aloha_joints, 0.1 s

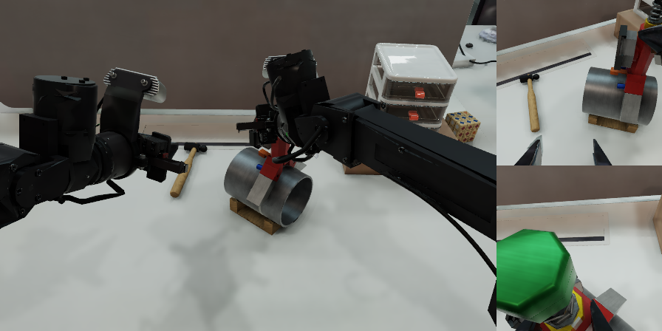R joints 31 117 108 -23 21 12, 539 -57 229, 86 8 -50, 9 -100 -1, 32. L joints -21 83 69 -10 3 3, 428 126 259, 82 -39 -42, -43 -90 0, 34. Camera -43 1 606, 77 0 -63, 0 -100 0
[-0.372, 1.443, 1.201, -0.166, 0.053, 0.049, 0.39, 0.542, 2.039, 1.884, -0.398, 0.372, 0.217, 0.36]

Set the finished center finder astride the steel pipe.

[-0.372, 1.443, 1.201, -0.166, 0.053, 0.049, 0.38, 0.542, 2.041, 1.882, -0.398, 0.370, 0.219, 0.00]
